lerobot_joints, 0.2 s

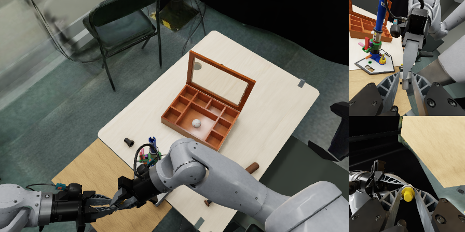R joints -99 -66 64 -117 140 33 -59, 255 76 190, 5 86 -50, -46 -43 -78, 24. L joints 36 -27 -2 -96 -56 13 -63, 257 86 191, -32 -82 -48, -87 5 49, 24. Camera 91 -19 902, 41 -23 -88, -48 -88 0
{"right_j1.pos": -98.9, "right_j2.pos": -66.5, "right_j3.pos": 64.4, "right_j4.pos": -117.4, "right_j5.pos": 139.7, "right_j6.pos": 32.6, "right_j7.pos": -58.6, "right_grip.pos": 30, "left_j1.pos": 36.2, "left_j2.pos": -26.9, "left_j3.pos": -1.9, "left_j4.pos": -95.8, "left_j5.pos": -56.0, "left_j6.pos": 13.4, "left_j7.pos": -62.8, "left_grip.pos": 30}

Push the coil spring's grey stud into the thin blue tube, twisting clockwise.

{"right_j1.pos": -98.9, "right_j2.pos": -66.5, "right_j3.pos": 64.4, "right_j4.pos": -117.4, "right_j5.pos": 139.7, "right_j6.pos": 32.6, "right_j7.pos": -58.6, "right_grip.pos": 0, "left_j1.pos": 36.2, "left_j2.pos": -26.9, "left_j3.pos": -1.9, "left_j4.pos": -95.9, "left_j5.pos": -56.0, "left_j6.pos": 13.4, "left_j7.pos": -62.8, "left_grip.pos": 49}
